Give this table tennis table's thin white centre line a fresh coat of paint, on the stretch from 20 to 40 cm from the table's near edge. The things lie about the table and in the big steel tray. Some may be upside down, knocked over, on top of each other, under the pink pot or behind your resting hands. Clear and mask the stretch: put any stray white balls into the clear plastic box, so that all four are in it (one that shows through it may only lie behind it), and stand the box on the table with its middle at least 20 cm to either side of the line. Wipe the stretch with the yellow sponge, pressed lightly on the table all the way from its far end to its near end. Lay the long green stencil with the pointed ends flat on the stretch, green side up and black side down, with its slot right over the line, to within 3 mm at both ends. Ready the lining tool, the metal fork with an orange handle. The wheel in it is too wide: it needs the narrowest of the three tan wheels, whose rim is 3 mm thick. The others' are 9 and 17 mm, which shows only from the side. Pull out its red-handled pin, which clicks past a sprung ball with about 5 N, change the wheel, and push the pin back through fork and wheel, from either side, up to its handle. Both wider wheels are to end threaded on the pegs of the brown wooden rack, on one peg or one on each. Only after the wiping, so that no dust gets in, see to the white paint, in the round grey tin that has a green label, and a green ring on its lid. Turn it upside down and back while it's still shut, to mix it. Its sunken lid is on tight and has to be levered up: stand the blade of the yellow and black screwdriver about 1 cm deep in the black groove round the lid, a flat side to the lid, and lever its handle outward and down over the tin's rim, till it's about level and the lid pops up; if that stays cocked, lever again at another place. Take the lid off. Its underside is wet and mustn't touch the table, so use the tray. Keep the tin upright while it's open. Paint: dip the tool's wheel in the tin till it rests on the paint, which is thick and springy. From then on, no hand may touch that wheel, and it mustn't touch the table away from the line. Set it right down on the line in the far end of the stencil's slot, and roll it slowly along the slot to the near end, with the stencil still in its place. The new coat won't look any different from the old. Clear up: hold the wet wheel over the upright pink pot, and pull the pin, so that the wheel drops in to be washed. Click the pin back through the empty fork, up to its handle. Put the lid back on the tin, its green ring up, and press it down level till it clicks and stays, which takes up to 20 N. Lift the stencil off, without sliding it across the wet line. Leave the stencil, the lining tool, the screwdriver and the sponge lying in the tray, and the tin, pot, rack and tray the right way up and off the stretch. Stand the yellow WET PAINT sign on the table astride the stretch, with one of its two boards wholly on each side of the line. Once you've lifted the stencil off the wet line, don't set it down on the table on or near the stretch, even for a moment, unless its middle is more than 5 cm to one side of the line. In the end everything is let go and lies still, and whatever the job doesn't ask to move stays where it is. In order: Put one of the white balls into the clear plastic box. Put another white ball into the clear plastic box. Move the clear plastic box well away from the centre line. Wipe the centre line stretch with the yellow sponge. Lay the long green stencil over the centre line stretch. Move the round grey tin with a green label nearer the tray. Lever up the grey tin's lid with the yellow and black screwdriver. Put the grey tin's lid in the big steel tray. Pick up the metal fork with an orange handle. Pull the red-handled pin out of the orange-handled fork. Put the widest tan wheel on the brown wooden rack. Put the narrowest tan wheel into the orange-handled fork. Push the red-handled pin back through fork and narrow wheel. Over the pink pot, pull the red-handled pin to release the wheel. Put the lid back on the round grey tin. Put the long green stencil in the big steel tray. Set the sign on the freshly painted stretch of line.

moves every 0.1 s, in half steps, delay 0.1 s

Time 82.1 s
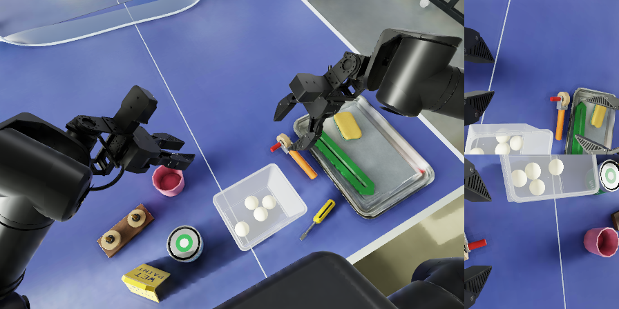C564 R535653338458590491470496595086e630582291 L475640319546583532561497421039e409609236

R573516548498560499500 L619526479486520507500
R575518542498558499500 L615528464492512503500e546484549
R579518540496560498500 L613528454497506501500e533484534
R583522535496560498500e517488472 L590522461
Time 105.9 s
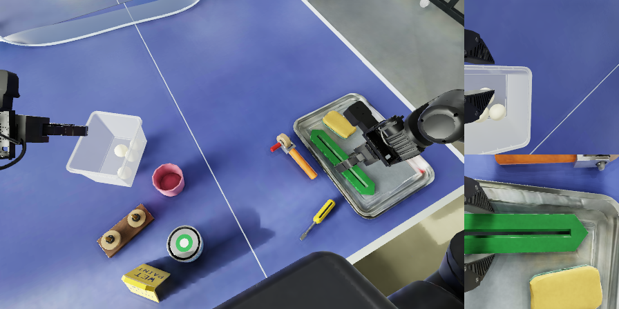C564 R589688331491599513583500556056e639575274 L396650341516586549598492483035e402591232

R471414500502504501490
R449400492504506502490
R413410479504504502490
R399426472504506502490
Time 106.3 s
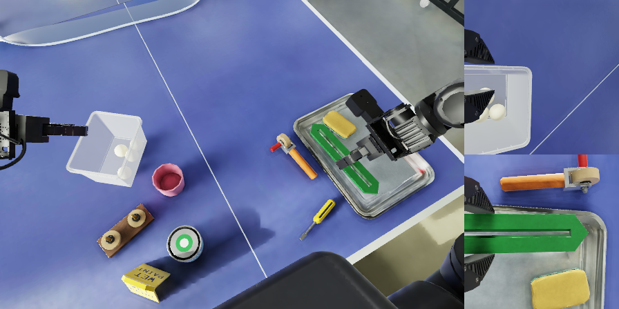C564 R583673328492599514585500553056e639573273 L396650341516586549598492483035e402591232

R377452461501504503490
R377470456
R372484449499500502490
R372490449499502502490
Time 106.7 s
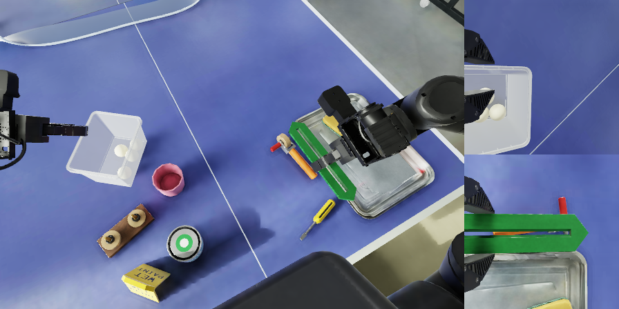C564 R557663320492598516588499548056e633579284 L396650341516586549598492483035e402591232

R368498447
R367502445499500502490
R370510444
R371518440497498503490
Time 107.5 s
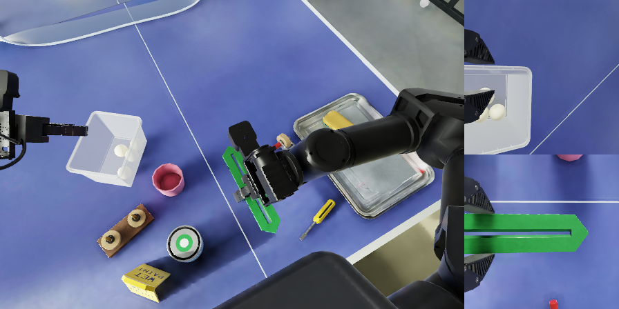C564 R508673302491598516589501545056e597607310 L396650341516586549598492483035e402591232

R439588470
R453576472e438522507
R475540487e463500510
R492510499
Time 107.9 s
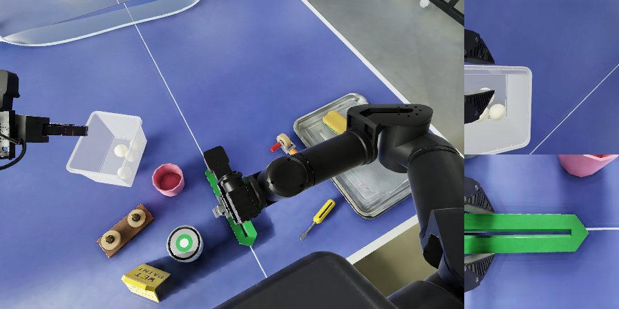C564 R499687296492599514589501546056e585614312 L396650341516586549598492483035e402591232

R498498505
hold
hold
hold
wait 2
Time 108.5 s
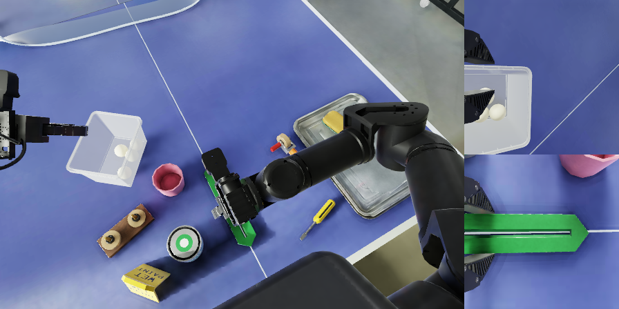C564 R499687297492599515589500545056e583614312 L396650341516586549598492483035e402591232

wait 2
R498504499
R498508499
R498512499500498500490
R501514498e492478512
R502508496e492478512
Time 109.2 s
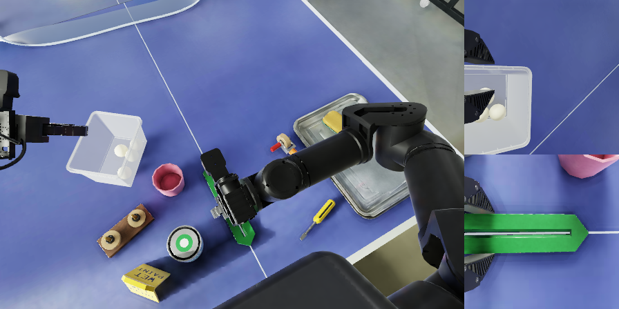C564 R498689297492599515589501546056e583613313 L396650341516586549598492483035e402591232

hold
hold
hold
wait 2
R500500500500500500519
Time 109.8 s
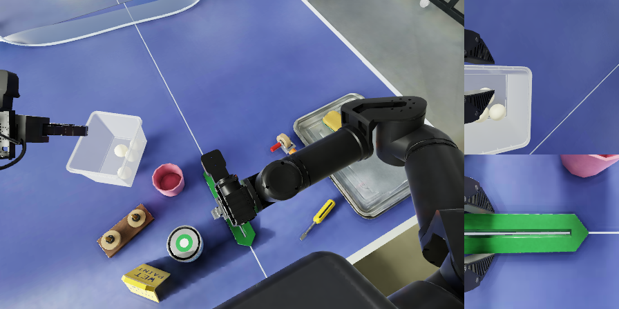C564 R498689297492598515589500546056e582611314 L396650341516586549598492483035e402591232

R500500500500500500519
R500500500500500500516
R500500500500500500507
hold
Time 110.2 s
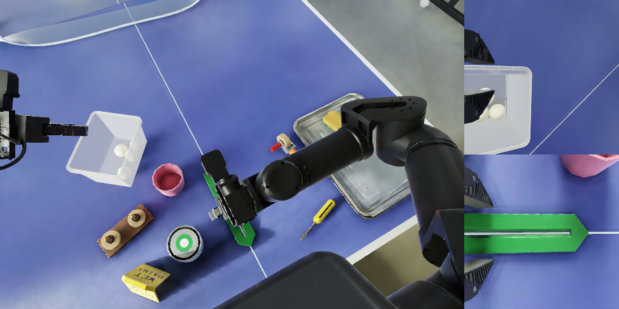C564 R498689297492598515589500546073e582611314 L396650341516586549598492483035e402591232

hold
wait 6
R501472498
R501442498
R519420511497492507534
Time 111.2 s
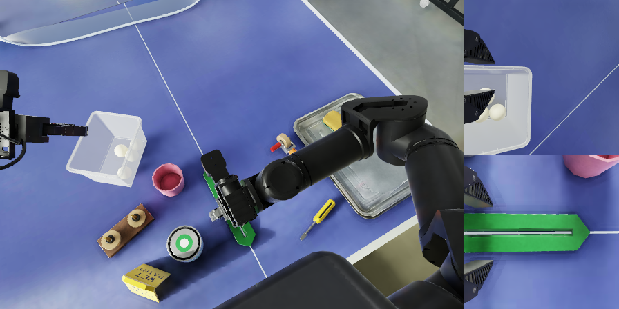C564 R499684296493599515589500546073e586607314 L396650341516586549598492483035e402591232

R545416522493484515534e593420502
R583434544489476524527e659404468
R607452554487470529511
R612464554489468530500
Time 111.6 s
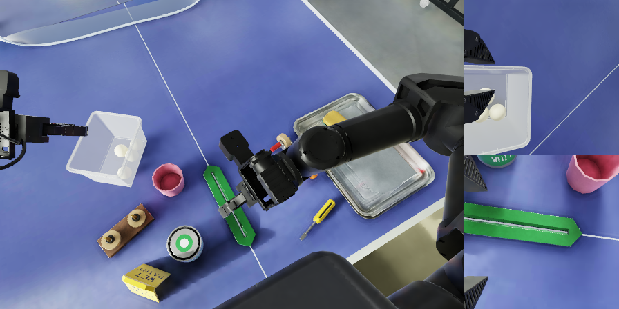C564 R512672300475597501576519562108e606594309 L396650341516586549598492483035e402591232

R593466546492462533500
R546478520500460535500
R505486502509462535500
R458496466515458535500
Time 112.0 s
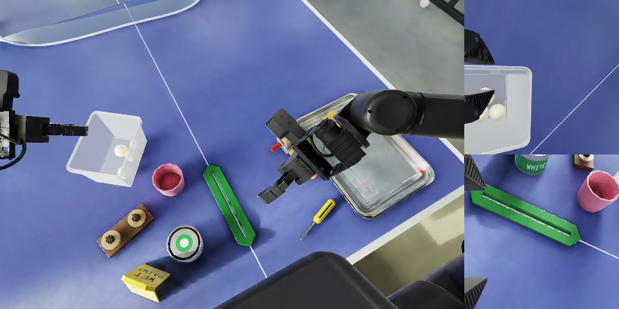C564 R521666303452587489547536581108e626586295 L396650341516586549598492483035e402591232

R436504452519458537500
R414510429519458537500
R405516423521462536500
R394518413521462536500
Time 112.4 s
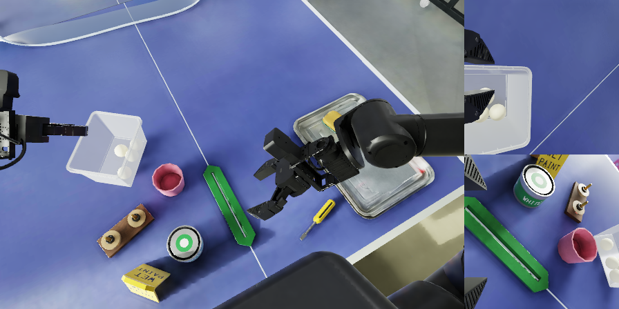C564 R504667294433573487512528595108e625589295 L396650341516586549598492483035e402591232

R396520414520462533500
R394520413518462532500
R394520420520464533500e433592527
R407520430517470530500e437590513
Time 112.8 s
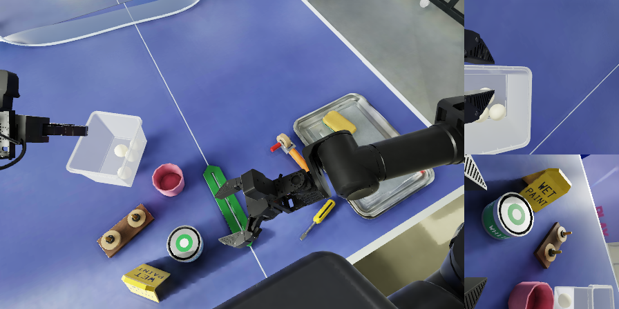C564 R481669279421558479480509598108e614600302 L396650341516586549598492483035e402591232

R418516439515474526500
R457512468507486514500
R488510488
R503508503
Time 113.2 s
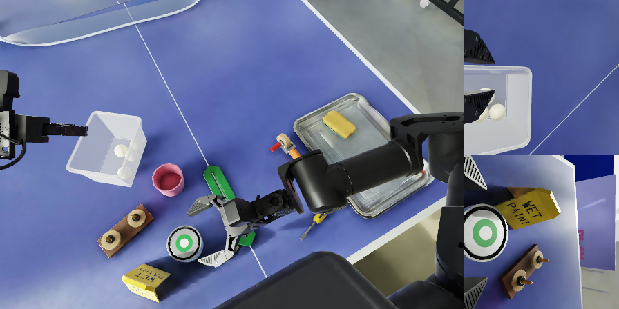C564 R471671272417550473469500595108e606611304 L396650341516586549598492483035e402591232

R502504501
R502504501
R502504501
R502504501
R502504501
R502504501
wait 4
R489518495
R478536490
R470548484
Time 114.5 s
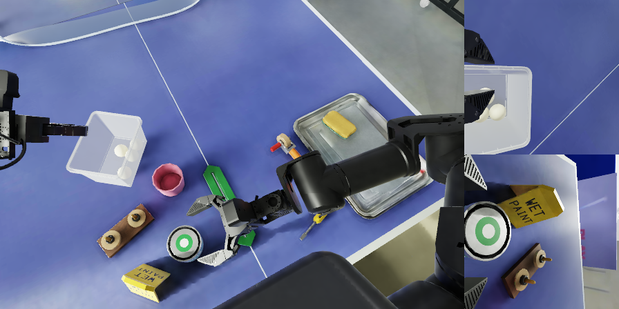C564 R469674271418550473469500595108e604613304 L396650341516586549598492483035e402591232

R468552483
R471548487
R474540489
R485522493500500500467
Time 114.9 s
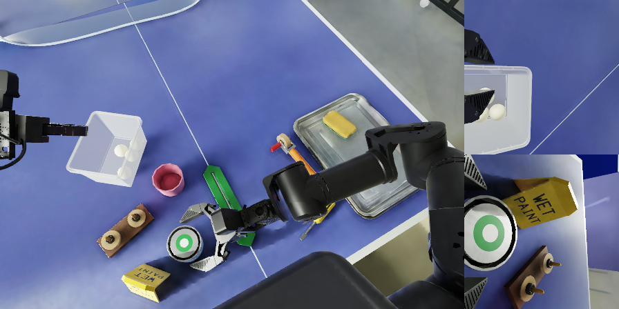C564 R464683269418550473469500595108e598619304 L396650341516586549598492483035e402591232

R495506496500500500467
R498500499500500500471
R498500499500500500485
R498500499502500501488
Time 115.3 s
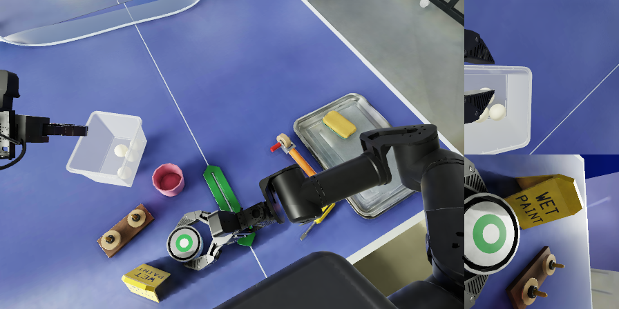C564 R463685268418550473469500595088e596621304 L396650341516586549598492483035e402591232

R499500502502500501488
R500500500500500500488
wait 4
R499470502
R499440502
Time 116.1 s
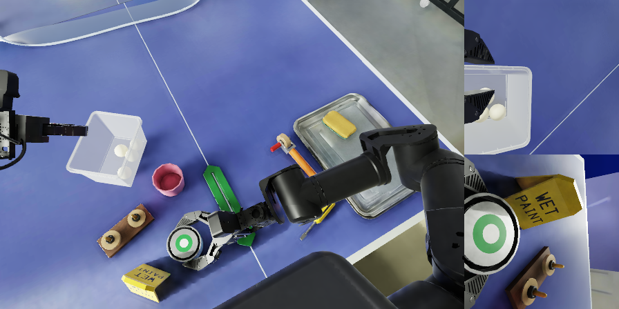C564 R463685268418551473469501595088e596620304 L396650341516586549598492483035e402591232

R497400516518500508490
R500378530535500516490
R511378553567498526490
R521386575593498533490
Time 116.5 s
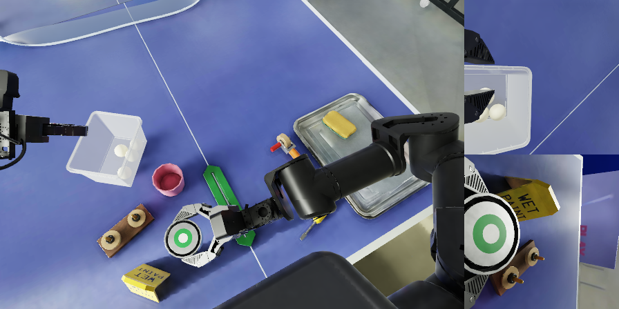C564 R464665275414549487470473592088e602612306 L396650341516586549598492483035e402591232

R529396577599498533490e562466479
R530400575599498533490e561474472
R533402574599500533490
R533404574601500534490
